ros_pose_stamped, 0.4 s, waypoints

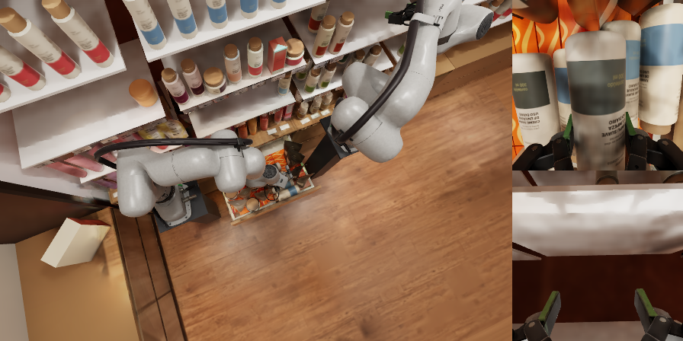R 246 -680 393, 85 0 -53, -1 100 -1, 91. L -97 -57 -279, -1 -15 -99, -100 0 1, 58. Camera -318 148 1120, 23 -9 -97, -38 -92 -1
right_pose: {position: {x: 0.2455, y: -0.6802, z: 0.3931}, orientation: {x: -0.007, y: 0.874, z: -0.003, w: 0.485}}
right_gripper: {position: 0.0908}
left_pose: {position: {x: -0.0972, y: -0.0573, z: -0.2792}, orientation: {x: 0.706, y: -0.704, z: 0.050, w: 0.056}}
left_gripper: {position: 0.0579}

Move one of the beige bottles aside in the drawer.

left_pose: {position: {x: -0.0966, y: -0.0567, z: -0.2760}, orientation: {x: 0.705, y: -0.706, z: 0.051, w: 0.055}}
left_gripper: {position: 0.0184}
